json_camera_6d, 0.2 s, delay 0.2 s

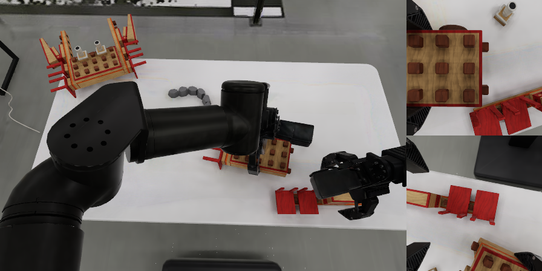R 329 140 616, 0 38 92, -21 -90 38, 103. L 169 63 723, 25 44 86, -27 89 -37, 95. Camera 740, 0 -39 -92
{"right": {"position": [0.329, 0.140, 0.616], "rotation": [-0.977, 0.198, -0.083, -0.215, -0.902, 0.376], "gripper": 0.103}, "left": {"position": [0.169, 0.063, 0.723], "rotation": [0.929, 0.140, -0.342, -0.272, 0.887, -0.374], "gripper": 0.095}}

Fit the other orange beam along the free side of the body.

{"right": {"position": [0.291, 0.159, 0.625], "rotation": [-0.996, 0.080, -0.033, -0.086, -0.917, 0.389], "gripper": 0.089}, "left": {"position": [0.123, 0.055, 0.694], "rotation": [0.929, 0.141, -0.343, -0.272, 0.889, -0.369], "gripper": 0.054}}
